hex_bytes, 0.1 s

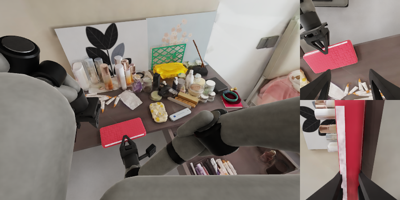R -110 587 330, -32 5 94, 0 100 -5, 17. L -198 389 267, 0 100 0, -100 -1 -3, 54. Base. Camera 606, 0 72 69, 100 1 0

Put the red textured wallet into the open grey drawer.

7F373B7AE789826839FFF80080080080080080061F800800800
